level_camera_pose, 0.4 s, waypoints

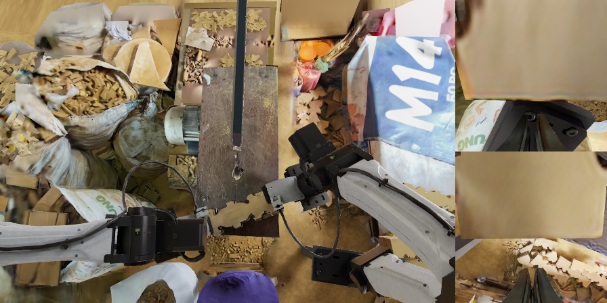R 113 695 84, -25 96 -9, -34 0 94, 6. L -179 680 -14, -1 100 1, 31 1 -95, 7. Camera 1123, -7 96 27, 100 7 0
R528674271475596491466500594006 L455670247499600501531501405007

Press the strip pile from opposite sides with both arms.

R528674270475596490467501594005 L457671246500600500533500406006
